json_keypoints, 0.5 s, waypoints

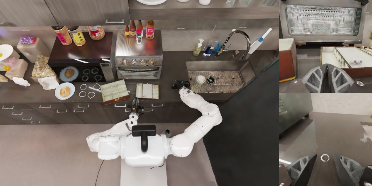R 633 -328 37, 87 15 -47, 17 -98 0, 33. L 462 48 29, 99 -13 -6, -13 -99 0, 0. Camera -128 20 1253, 47 0 -88, -1 -100 -1
{"right": {"points": [528.8, -345.9, 92.8, 628.8, -301.5, 36.7, 638.0, -353.9, 36.9]}, "left": {"points": [343.2, 64.4, 36.3, 460.5, 38.5, 28.7, 463.2, 58.3, 28.7]}}

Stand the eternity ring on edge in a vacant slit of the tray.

{"right": {"points": [539.7, -344.5, 61.9, 639.7, -299.9, 5.9, 649.0, -353.1, 6.1]}}
